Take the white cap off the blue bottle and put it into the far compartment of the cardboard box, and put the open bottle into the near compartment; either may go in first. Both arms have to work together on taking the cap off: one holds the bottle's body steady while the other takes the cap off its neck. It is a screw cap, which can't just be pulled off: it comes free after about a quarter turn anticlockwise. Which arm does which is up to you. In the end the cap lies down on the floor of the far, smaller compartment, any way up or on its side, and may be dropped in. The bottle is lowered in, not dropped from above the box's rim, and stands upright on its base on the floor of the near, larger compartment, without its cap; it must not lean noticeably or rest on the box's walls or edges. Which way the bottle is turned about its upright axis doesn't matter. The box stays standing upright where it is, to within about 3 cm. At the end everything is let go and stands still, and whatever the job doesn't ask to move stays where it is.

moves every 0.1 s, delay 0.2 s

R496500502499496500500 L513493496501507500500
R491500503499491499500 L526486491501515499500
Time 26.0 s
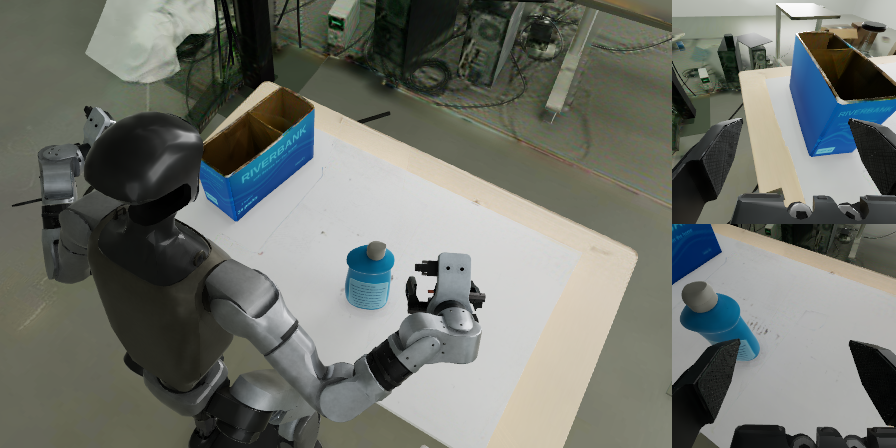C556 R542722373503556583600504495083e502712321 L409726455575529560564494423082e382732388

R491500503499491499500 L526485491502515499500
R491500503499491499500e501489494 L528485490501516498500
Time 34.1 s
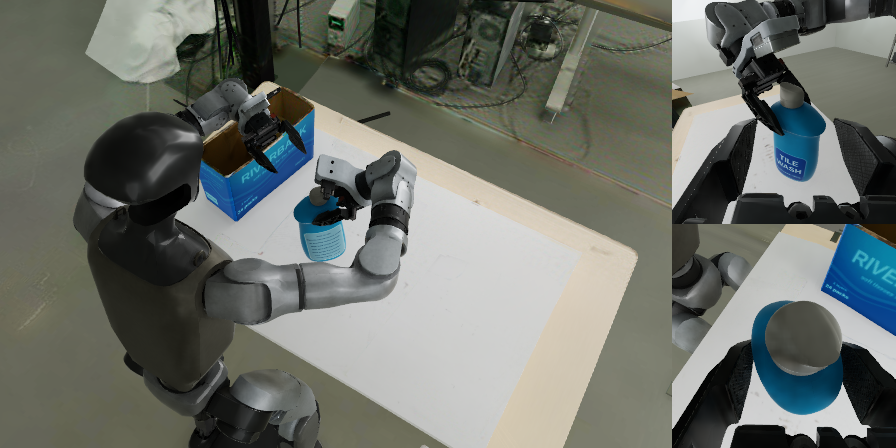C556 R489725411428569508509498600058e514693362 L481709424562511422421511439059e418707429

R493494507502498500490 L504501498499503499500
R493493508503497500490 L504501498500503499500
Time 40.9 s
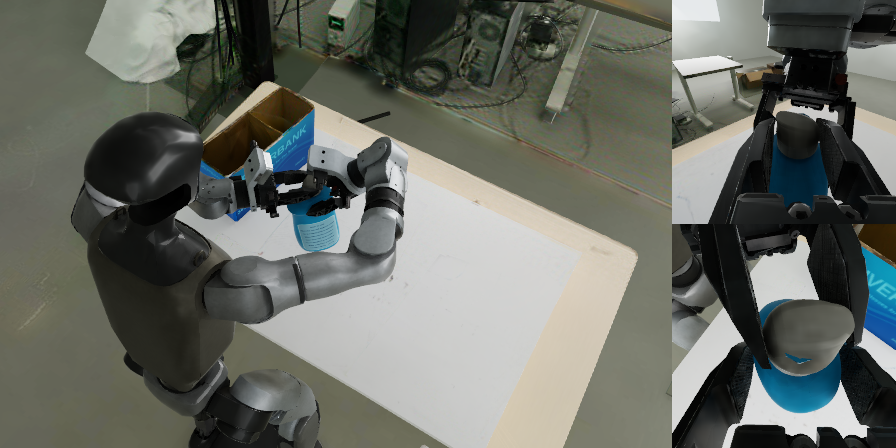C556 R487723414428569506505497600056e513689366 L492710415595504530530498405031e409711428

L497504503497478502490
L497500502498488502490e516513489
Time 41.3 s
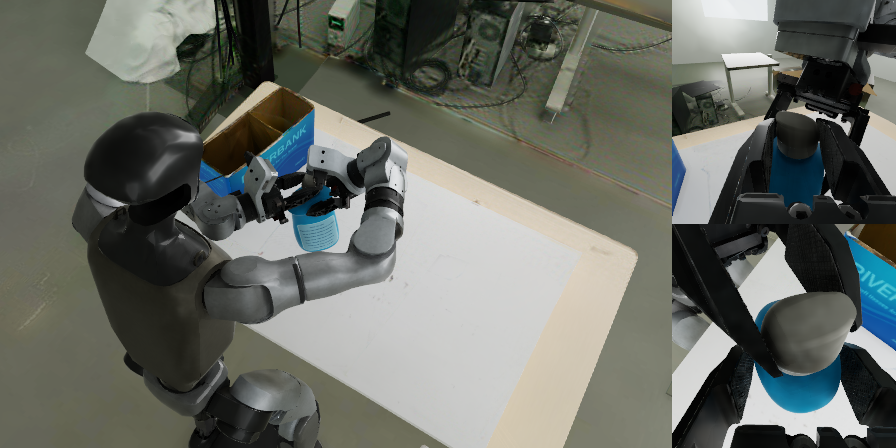C556 R487723414428569506505497600056e513689366 L491709416585505552552495415031e418716425

L498487498500514501490
L498484497500513499490
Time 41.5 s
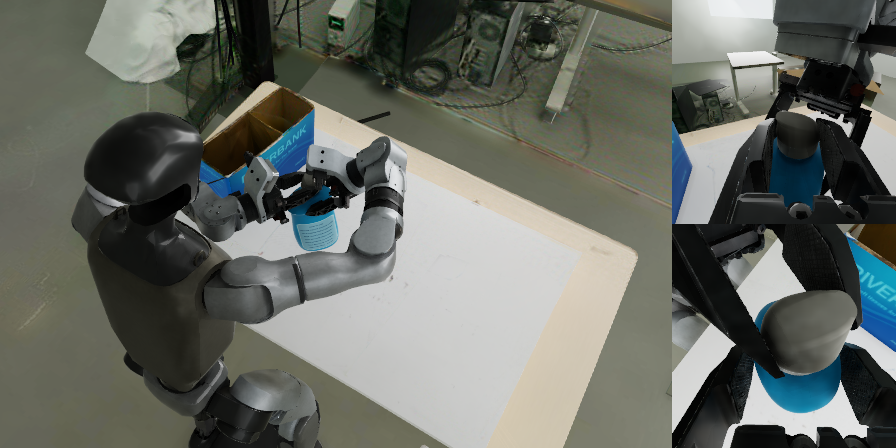C556 R486723414428569506505496600056e513689366 L491709416587507549549498413031e417715425

R502502499 L498483497499509499490
R502502498 L499487497499505498490
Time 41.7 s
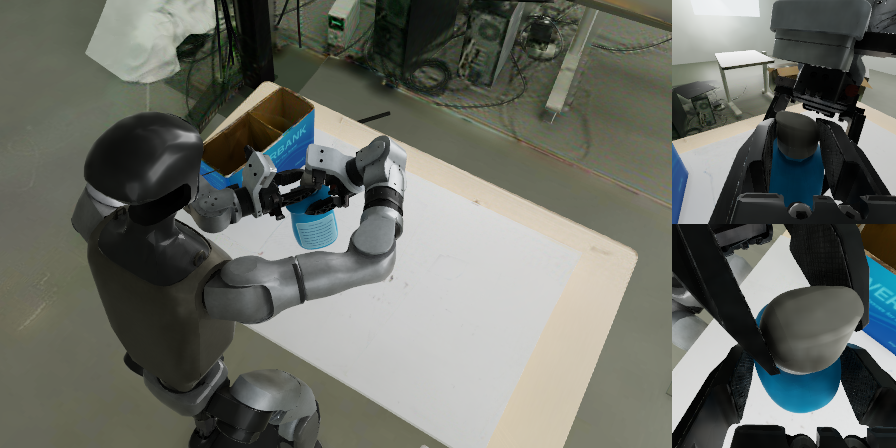C556 R486722414428569507504495600056e513689366 L491707416591508541541499409031e415713427

R502502499 L499491498499503498490
R501502499 L499494499
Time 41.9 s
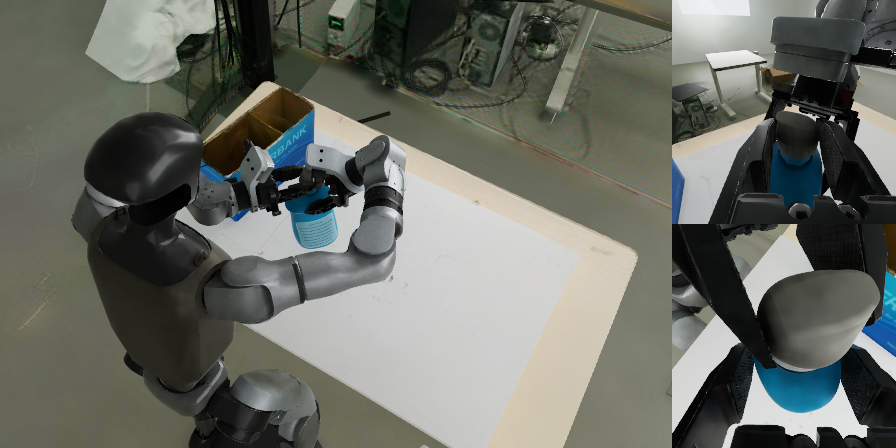C556 R486722414428569507504495600056e513689366 L491705416592508538539498408031e414712428

R501502499 L499495499
L499495499
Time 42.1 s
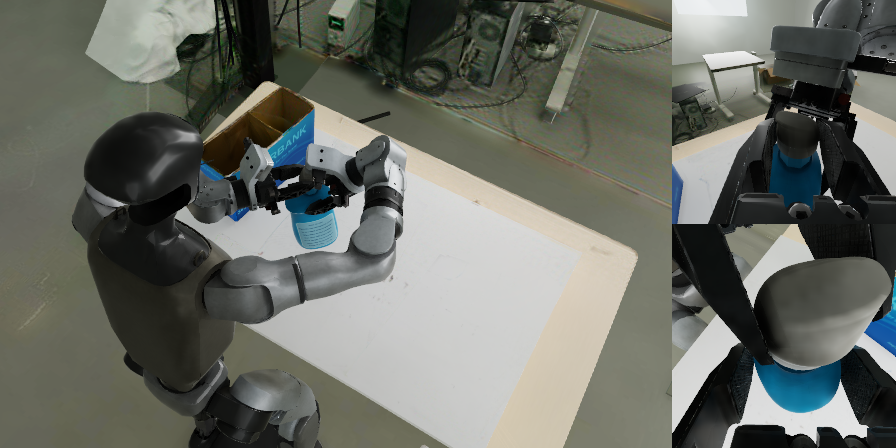C556 R486722414428569506504495600056e513689366 L491705415593508537537498407031e413711428

L499495499
L499496499
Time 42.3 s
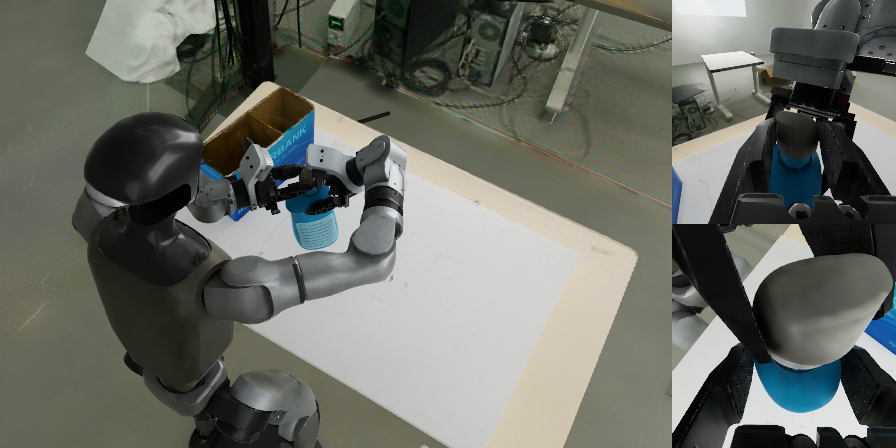C556 R486722414428569506504495600056e513689366 L491705415593507537537498407031e413711428

L500498500
hold
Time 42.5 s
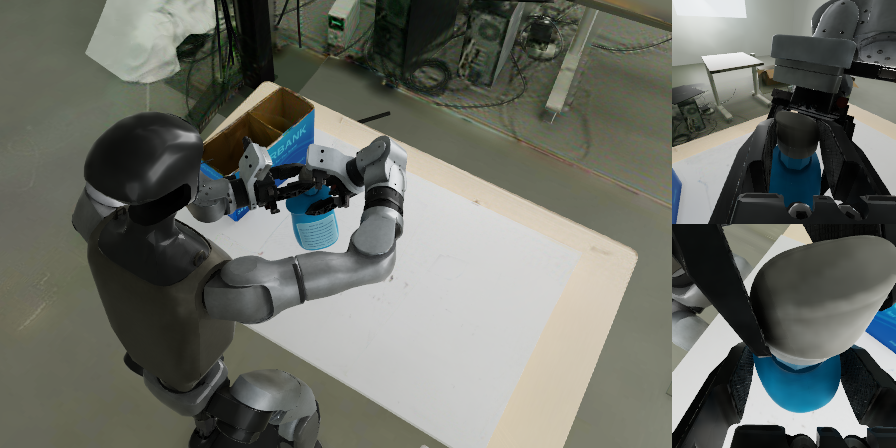C556 R487723414428569506505496600056e513689366 L491704415593507537537497407031e413711428

hold
hold
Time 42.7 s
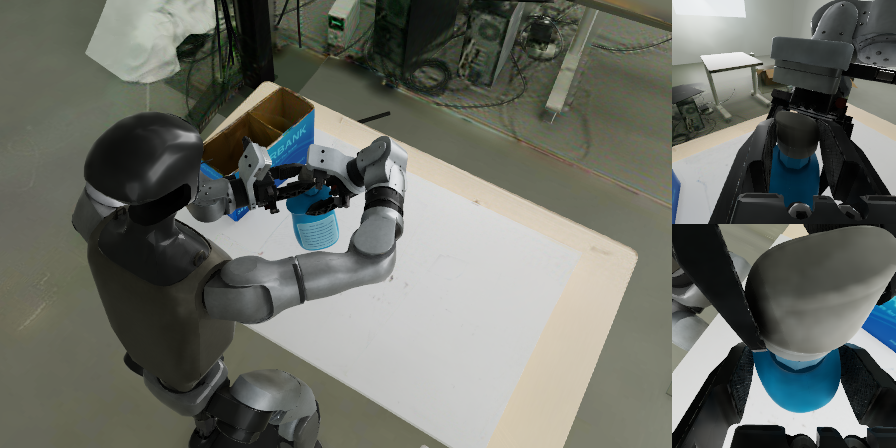C556 R487723414428569507505496600056e513689366 L491704415593507537537497407031e412711428

hold
L490500511500501501490
L480499522500502502490
L474498527499503502490
L480502526498503502490
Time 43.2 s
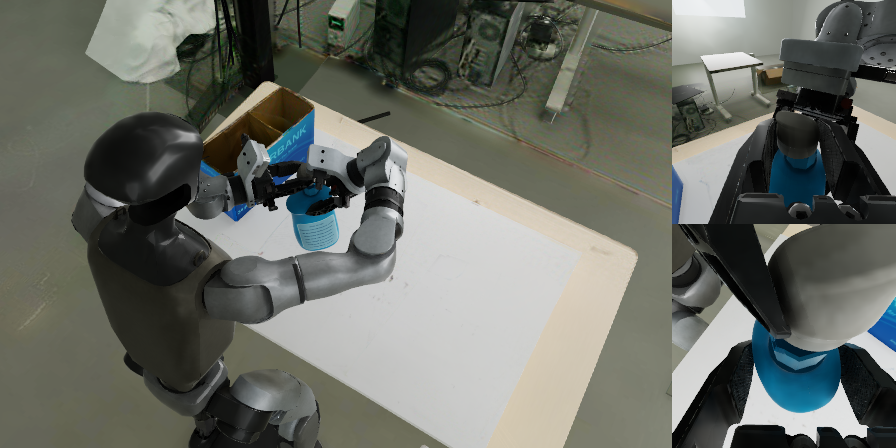C556 R487723414428569506505496600056e513689366 L487704421592508538538499408031e406709429

L486503529498501502490
Re499493502 L490506533498499504490
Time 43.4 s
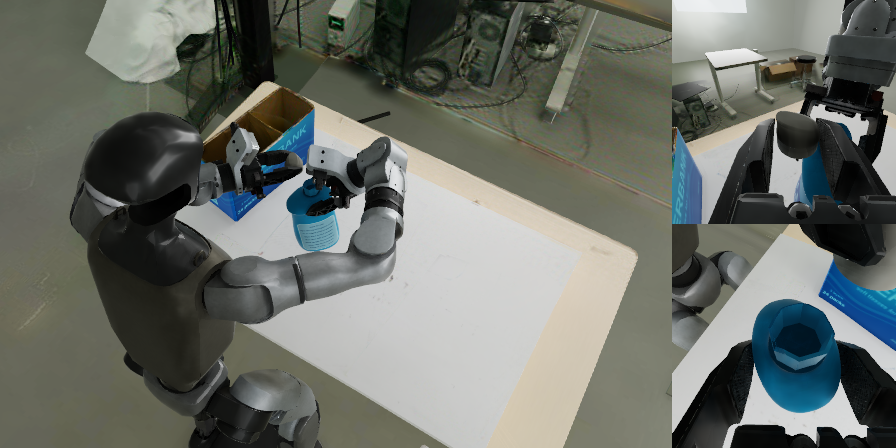C556 R487723414428569506505496600056e513689366 L482705425593510536537499407031e398706428

R500491501500504500490e501487497 L493509537497497505490
R499482501500508502490 L494512539497496506490
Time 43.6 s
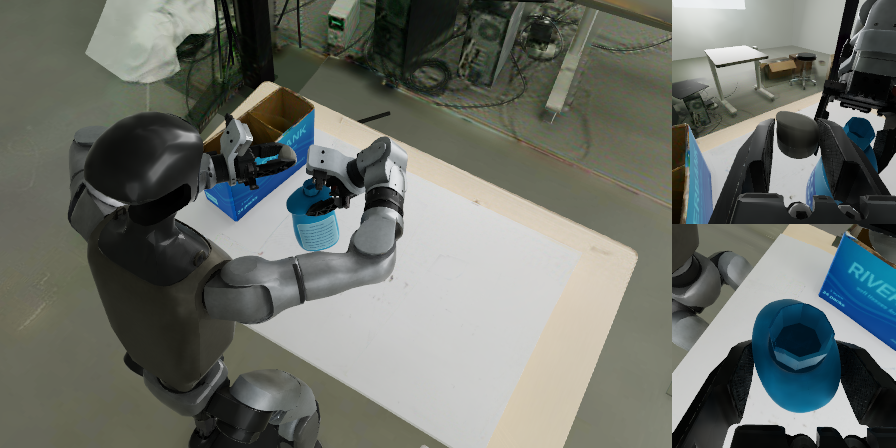C556 R487723414428570506505496600056e513688366 L480706431592513537537499407031e393703427

R499479500499512503490 L495513541497495506490
R497485500499508503490 L496510531498496504490
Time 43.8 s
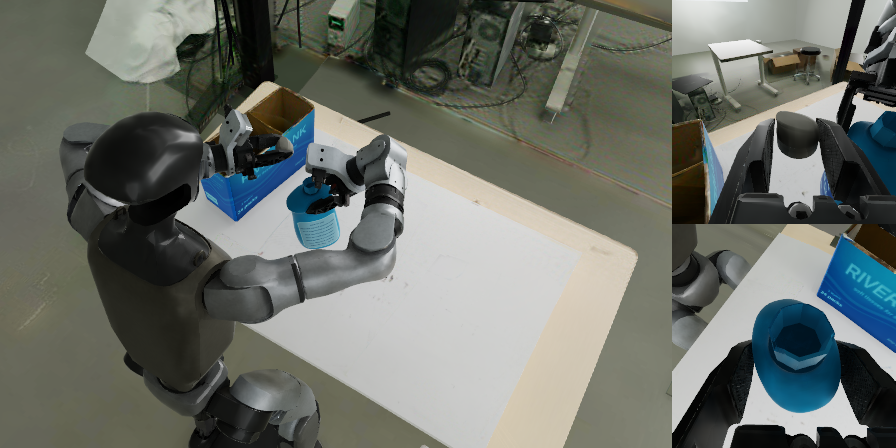C556 R487720414429570510509495599056e513686365 L479708437591516538539499408031e391701427

R497484501499508503490 L496509531498496505490e499502499
R498481502500510503490 L495509535499496505490
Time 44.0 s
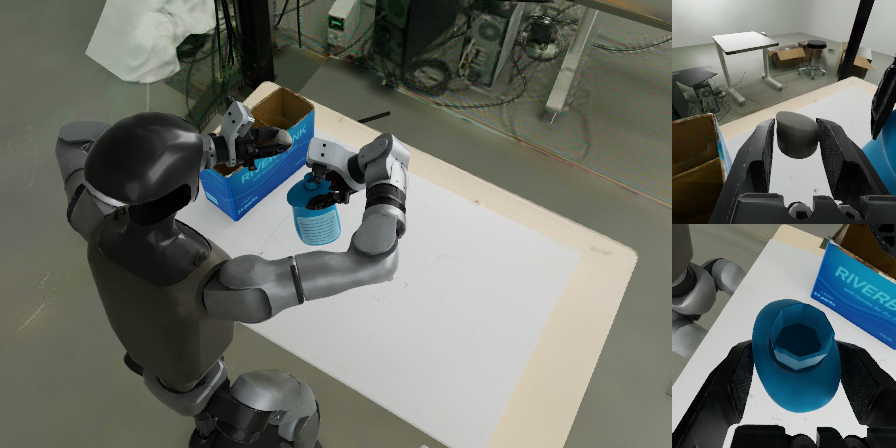C556 R487717414429569514515496599056e514684363 L478710443589520540541498409031e390701427

R499476501500512503490 L494512542498494506490
R498482501500509502490 L495509531499495505490
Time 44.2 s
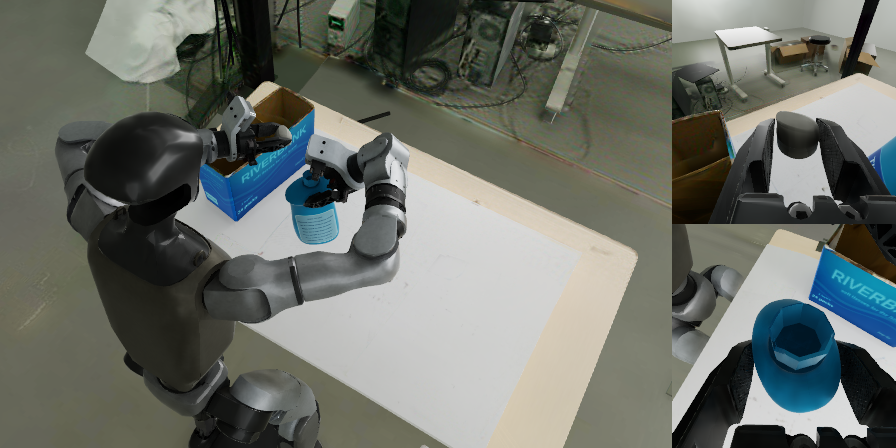C556 R487715414429568517521497598056e514682361 L478712448588523541543499410031e390701427

R498482501500509502490 L495507531499496505490
R499479502500511503490 L495509534499496505490
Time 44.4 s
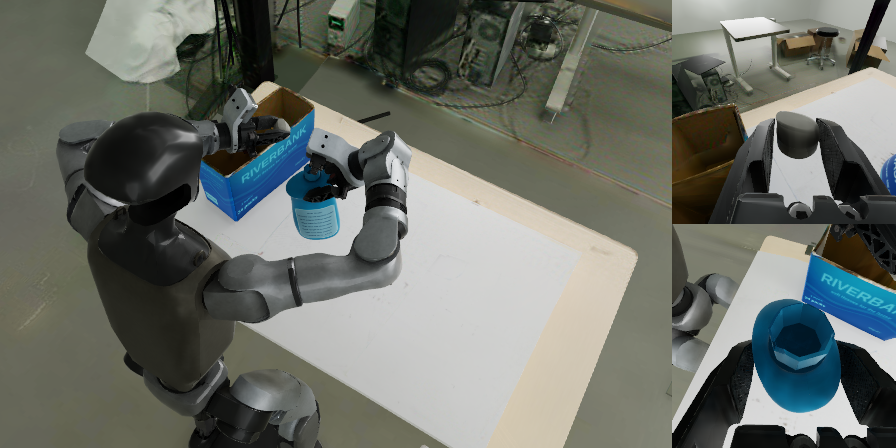C556 R487711414429567522527497596056e514680359 L477714455586527544546499411031e390701427

R499475502501512503490 L494513541498495506490
R498474502501513503490 L493514543498494507490
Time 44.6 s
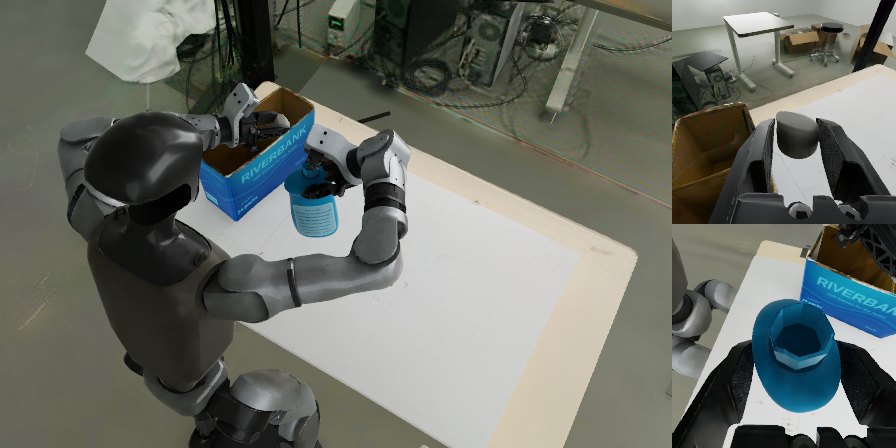C556 R487708414430567526533497594056e514679357 L476716459585529544547499412031e392700428

R499475501501513503490 L493513540498495507490
R499478501500512503490 L493511535499495506490
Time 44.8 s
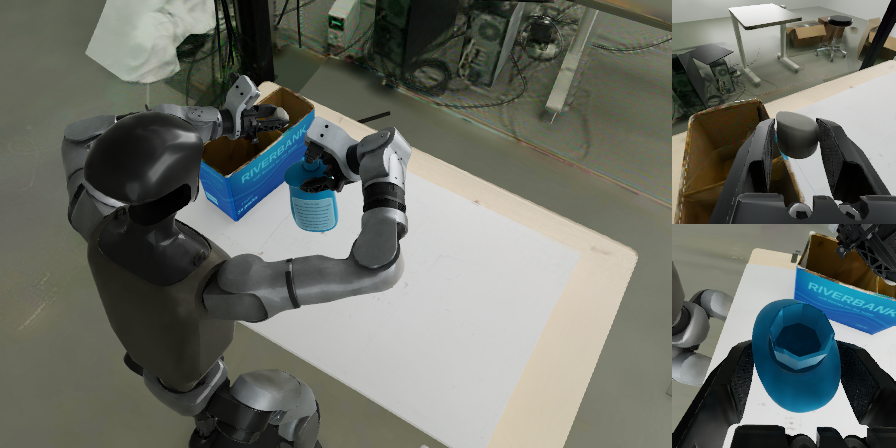C556 R487703415432566532540497592056e514677355 L475718466582533546549499413031e394700428

R499485501500508503490 L494508525500496504490
R499487501500507502490 L495506521500497503490
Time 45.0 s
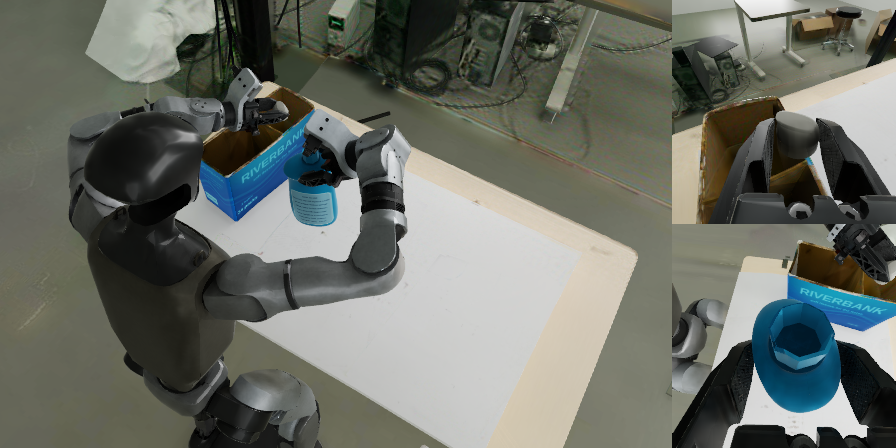C556 R487699415433565537547497588056e513675353 L475721472580537547551499414031e396700429

R500488501500507502490 L496504518500498503490
R500487501501506501490 L497503517500498503490
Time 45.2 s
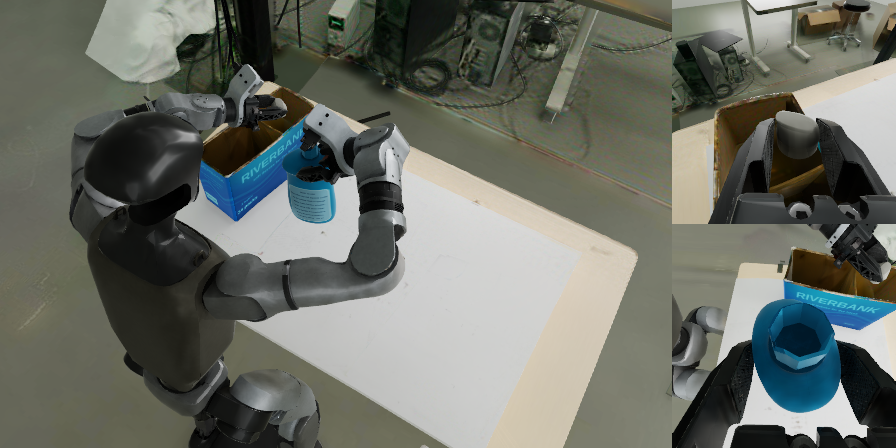C556 R487698415434564540550498586056e513674352 L474722475579539548553499415031e397700430

R501489501501505501490 L497502515500498502490
R501491501501505501490 L497502513500498502490
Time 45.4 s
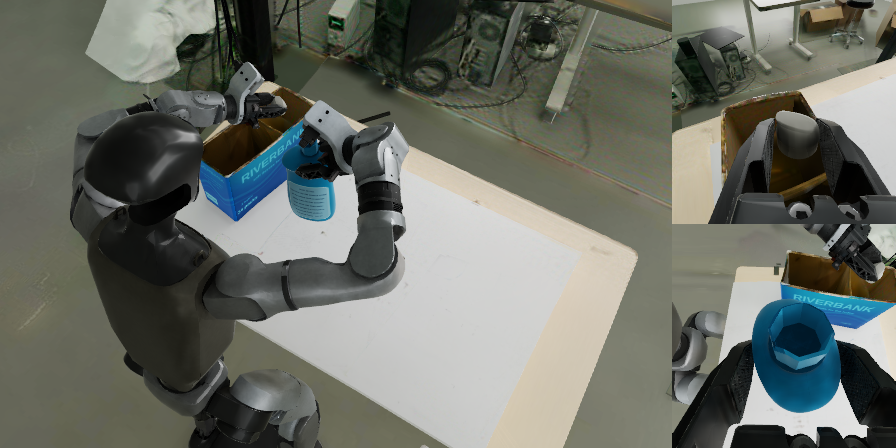C556 R487695415435564542553498585056e513673352 L473723478577540549553500415031e398700430

R501492501500504501490 L497501511
R500492501500504501490 L498500511501498502490
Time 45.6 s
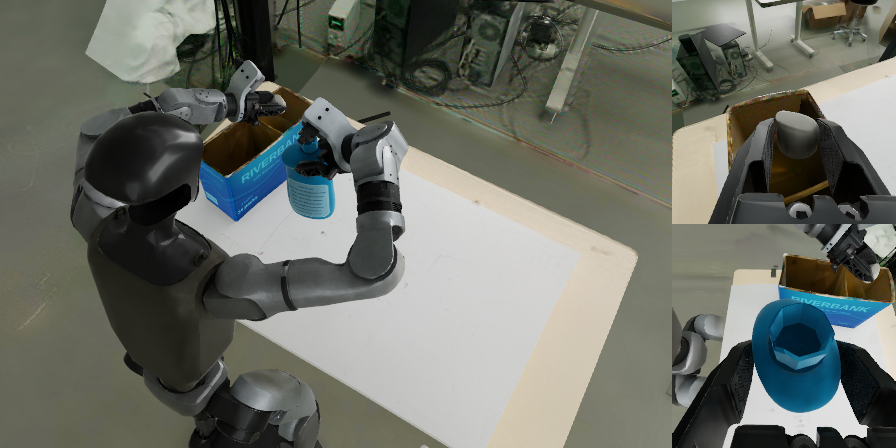C556 R487694415436563544556498583056e513673351 L473724480577541549554500416031e399700430

R501492501501504501490 L499500510
R501493501501504501490 L499499510
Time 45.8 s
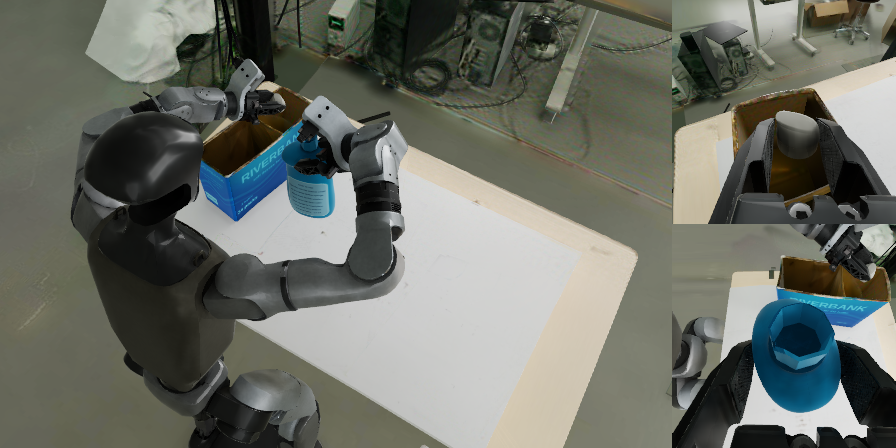C556 R487693415437563545557499582056e512672351 L472725481576542550555500416031e400700430

R501495501 L498498507
R500497501 L499496504
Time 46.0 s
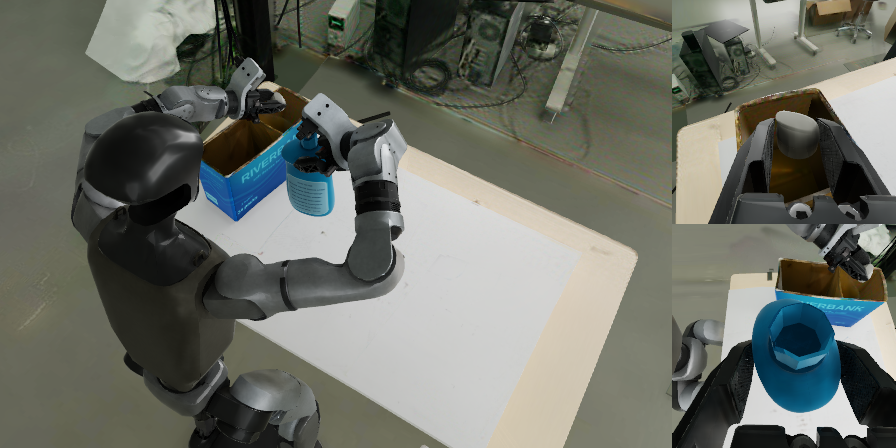C556 R487692415438563547559498581056e512672350 L472726482575543550555500417031e401700431

R501498501 L500495502
L500495503
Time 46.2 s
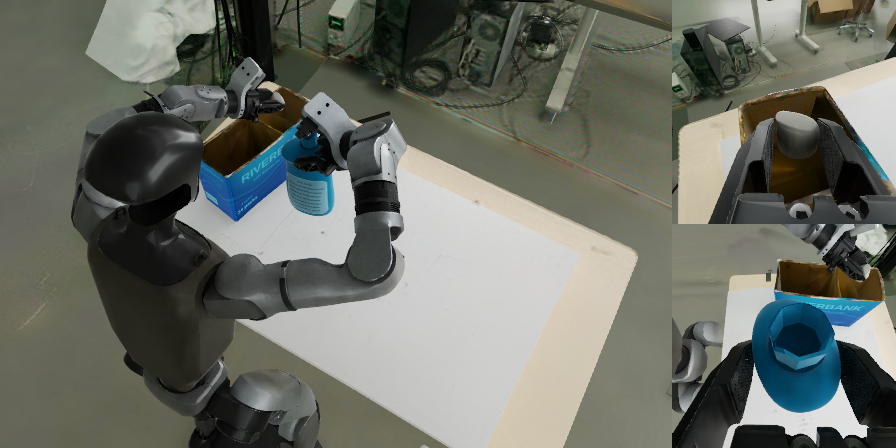C556 R487691415438563547560499580056e512672350 L472726483575543550555500417031e401700431

R501498501 L500495502
L500495503
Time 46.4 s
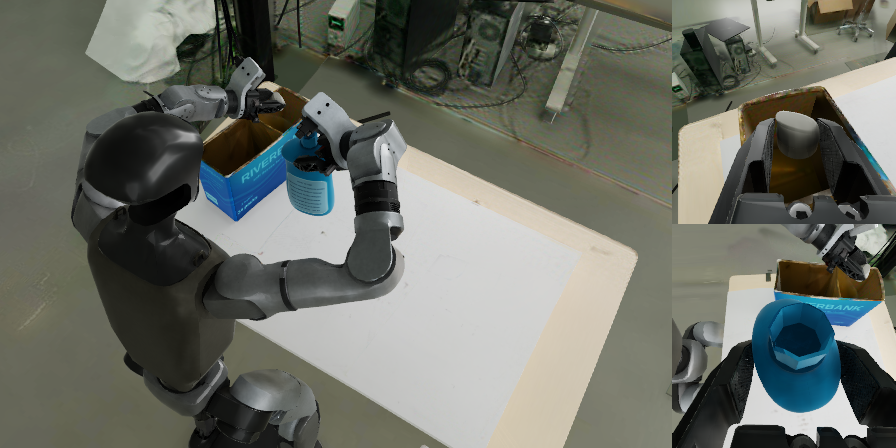C556 R487691415438563547560499580056e512672350 L472726483575543550555500417031e401700431

L500496502
L500498502
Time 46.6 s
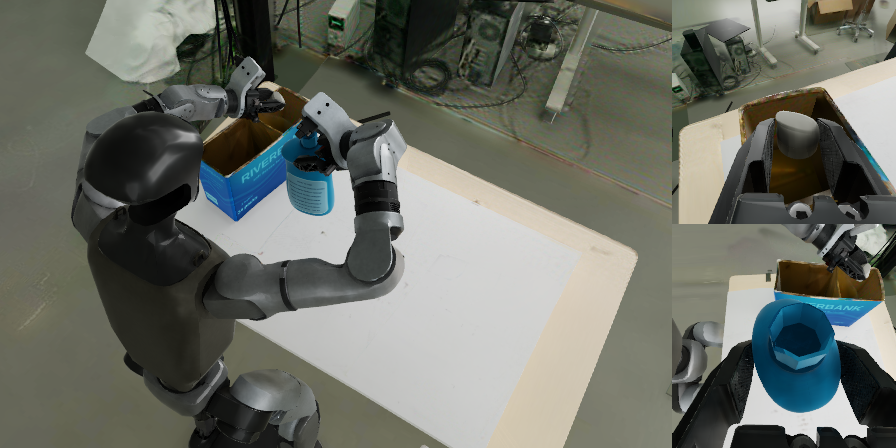C556 R487691415438563547560499580056e512672350 L472726483575543550555501417031e401700431

hold
hold
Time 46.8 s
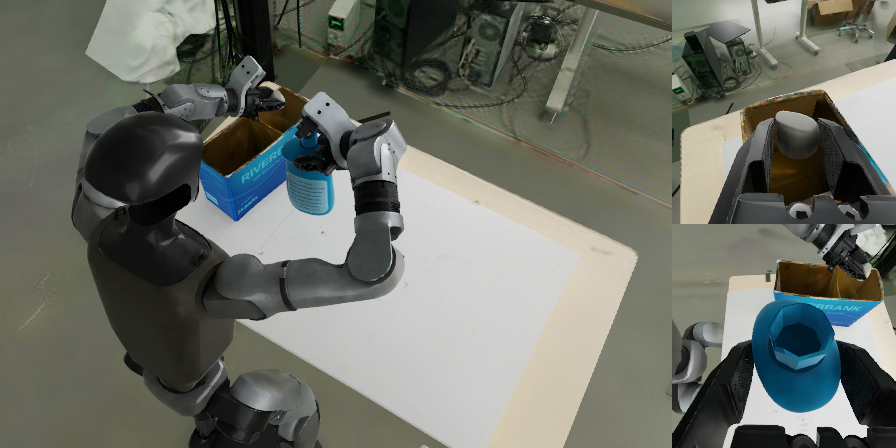C556 R487691415438563548560498580056e512672350 L472725483575542550555501417031e401700431

hold
hold
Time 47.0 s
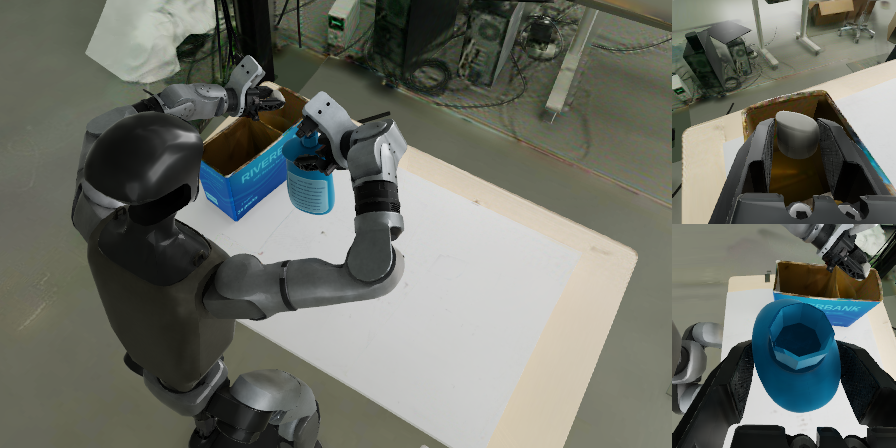C556 R487691415438563548560498580056e512672350 L472725484575542551556501417031e401700431

L500500499499500500522
L500500499499500500522
L501500499499500500517
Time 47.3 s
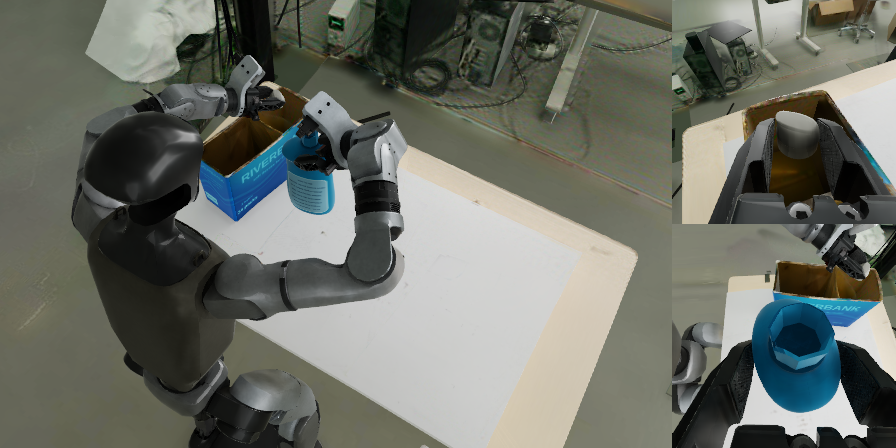C556 R487691415438563548560498580056e512672350 L472725484575542551556501417034e401700431

hold
hold
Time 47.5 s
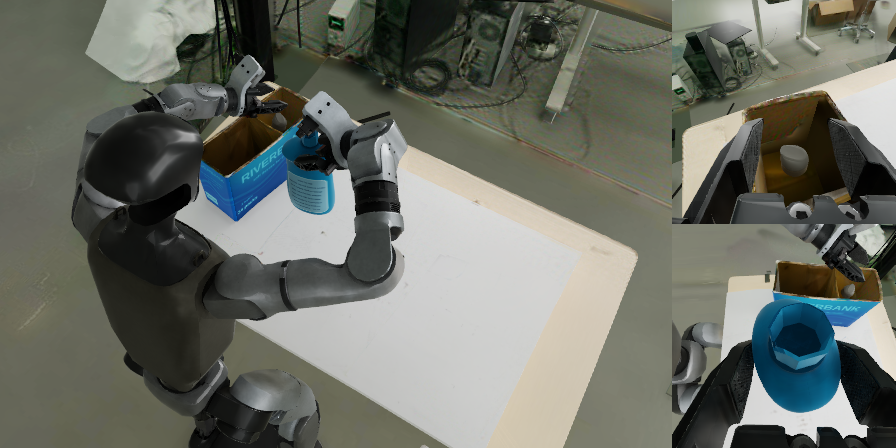C556 R487691415438563548560498580056e512672350 L472725484575543551556501417051e401700431

hold
hold
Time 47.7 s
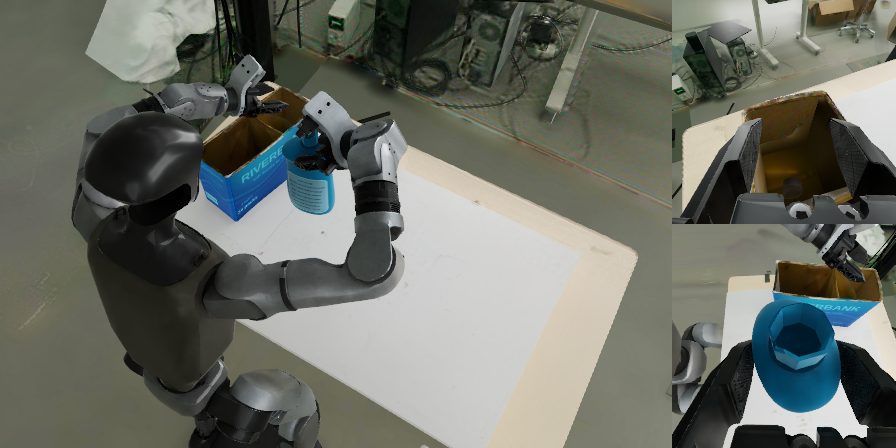C556 R487691415438563548560498580056e512672350 L472725484575543551556501417051e401700431

R490500511 L490495507501500498500
R480501523500501501490 L479491514502500496500
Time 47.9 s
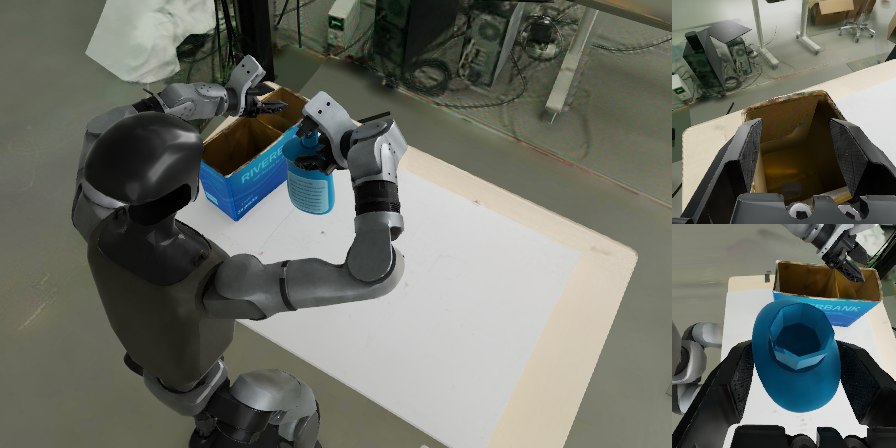C556 R487691415438563548560498580056e512672351 L472725484575543551555501417051e401700431

R474501530 L472487519504500494500
R485500520499503501490 L479492515503499496500
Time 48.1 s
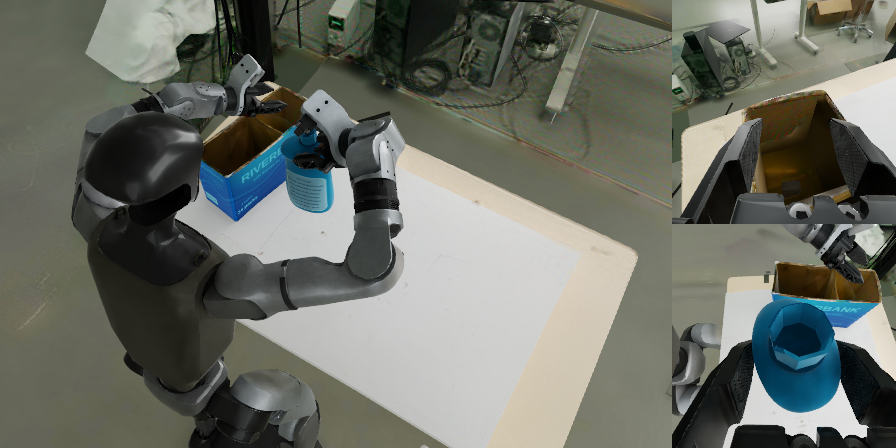C556 R483691419438563547559498581056e512671354 L470724485576541550555500416051e400699431

R486499521499503501490 L480493514503499496500
R482499525500504501490 L476493517504499495500
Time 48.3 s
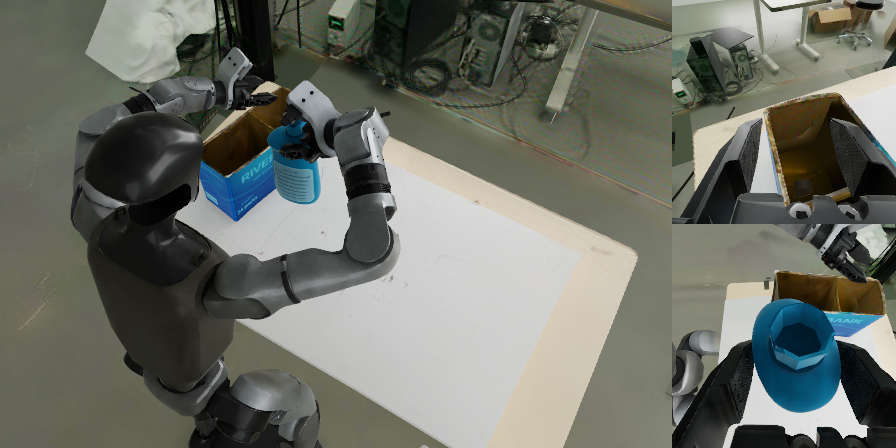C556 R479692423438562547560499580056e511671359 L465722488577537551556500417051e398699430

R475499531500503501490 L469492521505499494500
R486498521500503501490 L476494517504499496500
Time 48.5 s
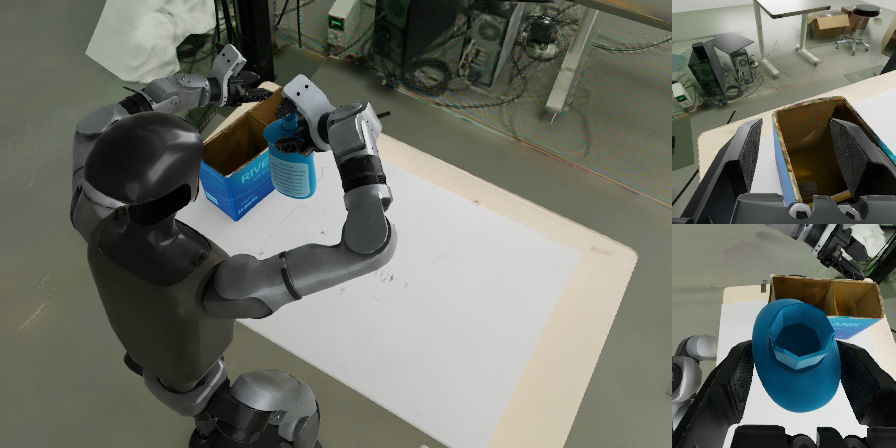C556 R476692427438563547561500580056e510670363 L463720490579534551555499417051e397699430

R487498522500503501490 L477494516504499496500
R484499526500503500490 L473496518504499496500
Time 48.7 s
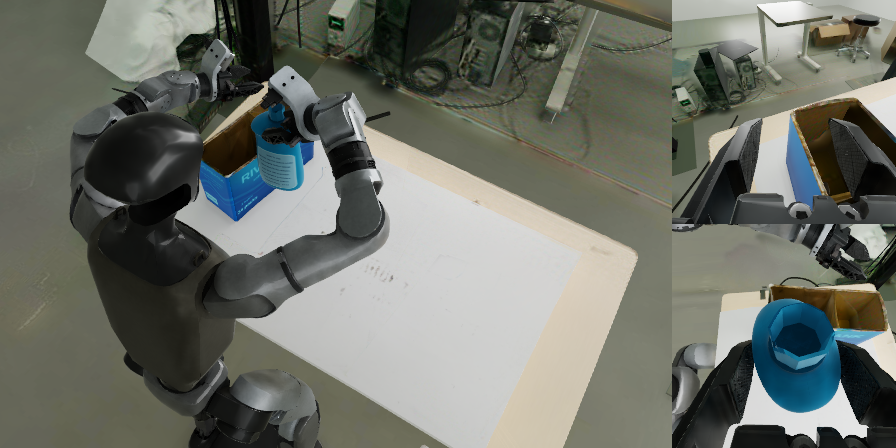C556 R471692432438562547561501579056e508670368 L458719494579530553556499417051e396699429

R475499531500502500490 L468496522504499494500
R487498521501503500490e488503520 L476499516503499496500
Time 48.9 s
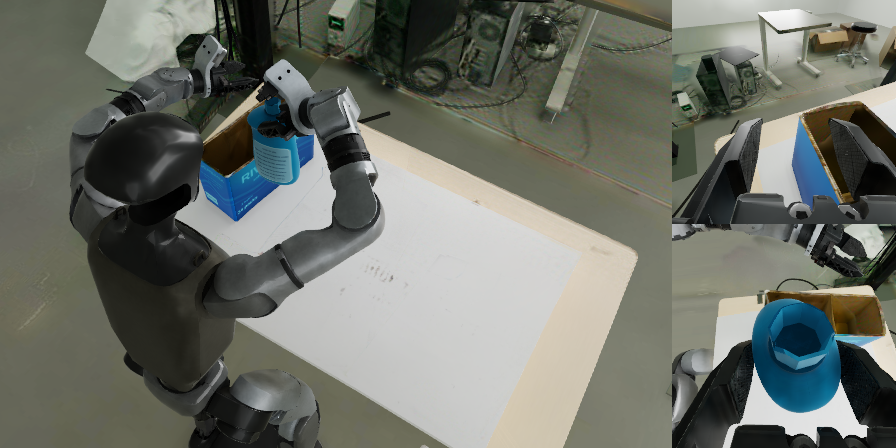C556 R468692436438562548562501579056e505670372 L454717496580526553556499417051e396700430

R490499523501505500490e486504519 L485500509
R486499526501504500490 L494499503
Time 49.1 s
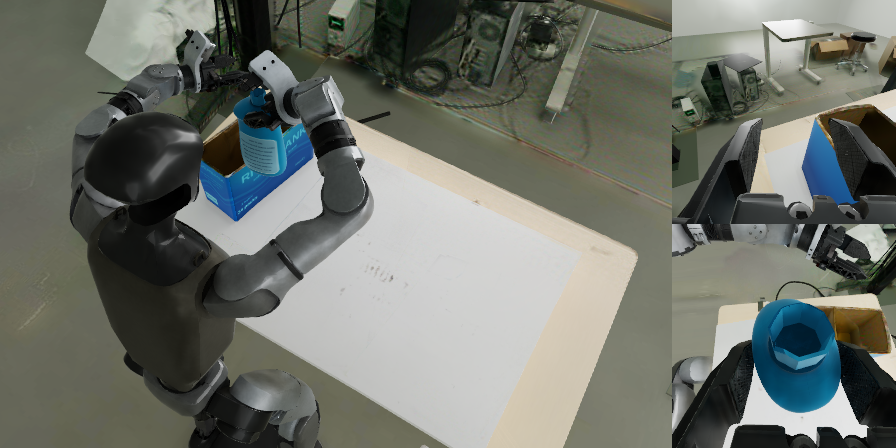C556 R463692441438562548562502578056e502670377 L450717500581523554556497417051e397700430

R481498531501503500490 L498501501
R490496523501504500490 L498502500
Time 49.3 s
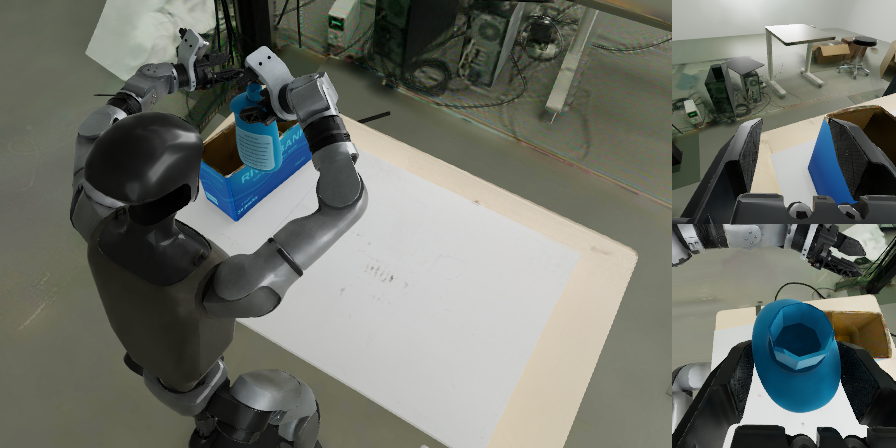C556 R460693444438562548563503578056e499671381 L449717500581521555556498417051e398700430

R494497520502504499490 L498502500
R495499518501503498490 L498501500
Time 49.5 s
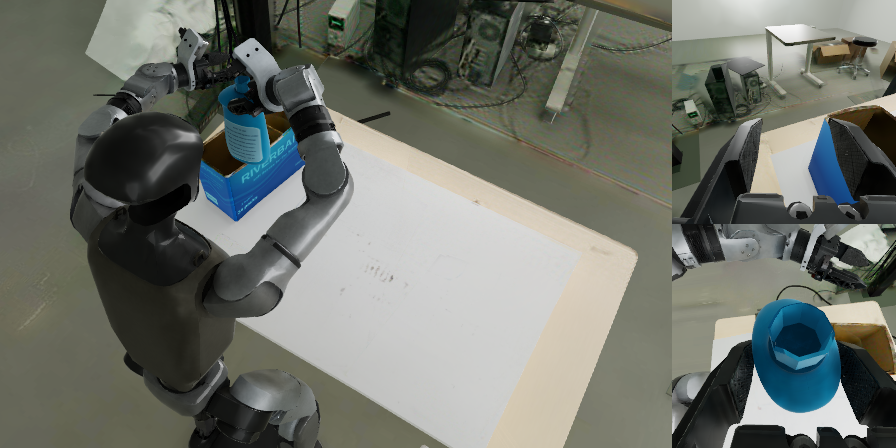C556 R456692449438561549564504577056e494671385 L449717500581521555556498417051e398700430

R493500517501502498490 L498502500
R497498515502502498490 L499502500
